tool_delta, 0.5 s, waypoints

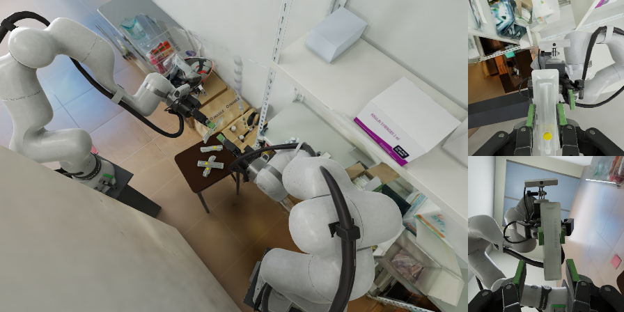R -52 933 450, -72 -1 69, 16 97 18, 54. L -92 938 512, 80 8 -60, -10 -96 -25, 29. Camera 1938, 0 93 37, 100 0 0

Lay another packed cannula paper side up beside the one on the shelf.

R496494500503501497499 L508518500493506502471
